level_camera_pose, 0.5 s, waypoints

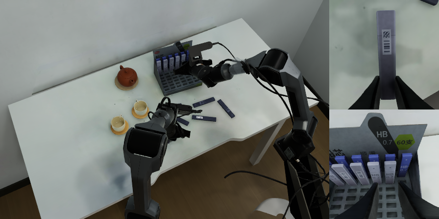R 96 1020 891, -30 56 78, 94 1 35, 26. L 15 1072 558, 2 99 12, 99 0 -16, 17. Camera 1123, 0 84 54, 100 0 0
R524755473470556578594501535026 L504768390502599512599500484017

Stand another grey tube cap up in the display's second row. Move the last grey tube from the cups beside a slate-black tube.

R529737470466548581594510533025 L519771386507599515590500457002
